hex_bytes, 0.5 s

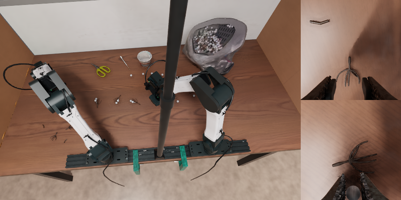R 17 859 505, -23 94 26, 74 -1 68, 13. L -520 826 507, -14 99 1, 16 1 99, 27. Camera 879, -2 86 51, 100 2 0

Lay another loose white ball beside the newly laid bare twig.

803801800800800800E7C800800800800800800B21
